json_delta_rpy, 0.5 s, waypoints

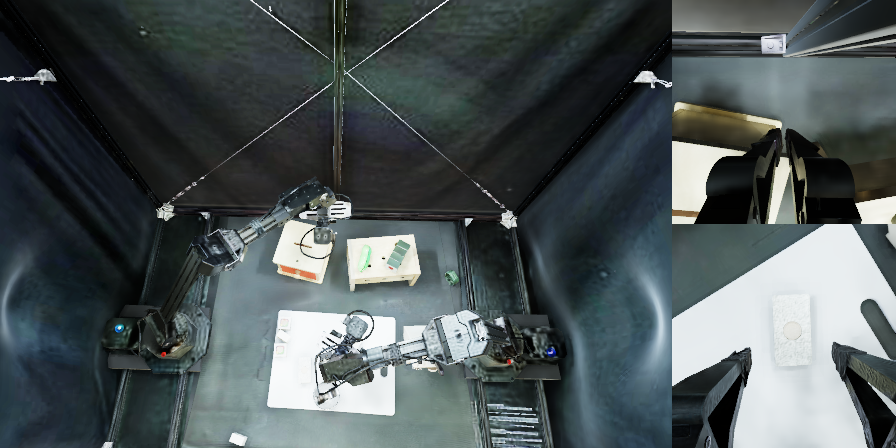R -11 -52 73, 44 -28 -85, -53 -85 0, 62. L 353 18 119, 4 -11 -99, 0 -99 11, 0. Camera -206 -7 1256, 44 1 -90, 2 -100 1

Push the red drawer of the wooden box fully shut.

{"right": {"position": {"x": 0.6, "y": 0.9, "z": 0.3}, "rotation": {"roll": 0.0, "pitch": 0.0, "yaw": -0.1}, "grip": 1.00}, "left": {"position": {"x": 7.9, "y": 2.2, "z": 14.0}, "rotation": {"roll": -1.3, "pitch": -1.2, "yaw": 0.6}}}
